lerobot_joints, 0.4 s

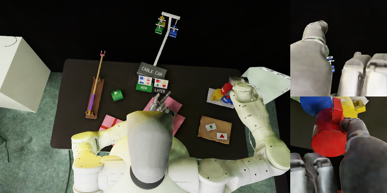R joints 56 -71 28 87 -105 28 -19, 489 -452 148, 2 -2 -100, -91 42 -2, 56, tips -38 -64 203, -35 -130 203, -16 -76 100, 4 -80 92, 22 -87 79. L joints 38 -25 10 89 27 17 24, 417 -73 209, 51 -32 80, 37 -76 -54, 70, tips -44 66 199, -43 149 198, -12 79 98, 5 80 91, 25 86 80. Camera 5 4 1310, 34 2 -94, 4 -100 -1
{"right_j1.pos": 56.5, "right_j2.pos": -70.8, "right_j3.pos": 28.3, "right_j4.pos": 86.9, "right_j5.pos": -104.6, "right_j6.pos": 27.9, "right_j7.pos": -19.4, "right_grip.pos": 58, "right_thumb_x.pos": -37.6, "right_thumb_y.pos": -64.0, "right_thumb_z.pos": 203.4, "right_index_x.pos": -35.4, "right_index_y.pos": -129.6, "right_index_z.pos": 203.2, "right_middle_x.pos": -15.5, "right_middle_y.pos": -75.7, "right_middle_z.pos": 99.5, "right_ring_x.pos": 3.7, "right_ring_y.pos": -80.3, "right_ring_z.pos": 92.4, "right_little_x.pos": 22.0, "right_little_y.pos": -87.3, "right_little_z.pos": 79.1, "left_j1.pos": 37.7, "left_j2.pos": -25.1, "left_j3.pos": 9.9, "left_j4.pos": 88.5, "left_j5.pos": 27.3, "left_j6.pos": 17.1, "left_j7.pos": 23.6, "left_grip.pos": 74, "left_thumb_x.pos": -43.7, "left_thumb_y.pos": 66.2, "left_thumb_z.pos": 198.8, "left_index_x.pos": -42.7, "left_index_y.pos": 148.7, "left_index_z.pos": 197.7, "left_middle_x.pos": -12.3, "left_middle_y.pos": 79.2, "left_middle_z.pos": 97.6, "left_ring_x.pos": 5.3, "left_ring_y.pos": 80.2, "left_ring_z.pos": 91.2, "left_little_x.pos": 24.5, "left_little_y.pos": 85.6, "left_little_z.pos": 80.3}

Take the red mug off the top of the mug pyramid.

{"right_j1.pos": 55.5, "right_j2.pos": -52.0, "right_j3.pos": 37.5, "right_j4.pos": 72.9, "right_j5.pos": -115.1, "right_j6.pos": 31.3, "right_j7.pos": -23.1, "right_grip.pos": 14, "right_thumb_x.pos": -37.6, "right_thumb_y.pos": -64.0, "right_thumb_z.pos": 203.4, "right_index_x.pos": -35.3, "right_index_y.pos": -129.3, "right_index_z.pos": 203.2, "right_middle_x.pos": -15.5, "right_middle_y.pos": -75.6, "right_middle_z.pos": 99.6, "right_ring_x.pos": 3.7, "right_ring_y.pos": -80.3, "right_ring_z.pos": 92.4, "right_little_x.pos": 22.0, "right_little_y.pos": -87.3, "right_little_z.pos": 79.1, "left_j1.pos": 37.7, "left_j2.pos": -25.1, "left_j3.pos": 9.9, "left_j4.pos": 88.5, "left_j5.pos": 27.3, "left_j6.pos": 17.1, "left_j7.pos": 23.6, "left_grip.pos": 76, "left_thumb_x.pos": -43.7, "left_thumb_y.pos": 66.4, "left_thumb_z.pos": 198.8, "left_index_x.pos": -42.5, "left_index_y.pos": 148.3, "left_index_z.pos": 197.7, "left_middle_x.pos": -12.3, "left_middle_y.pos": 79.2, "left_middle_z.pos": 97.6, "left_ring_x.pos": 5.3, "left_ring_y.pos": 80.2, "left_ring_z.pos": 91.2, "left_little_x.pos": 24.5, "left_little_y.pos": 85.6, "left_little_z.pos": 80.3}
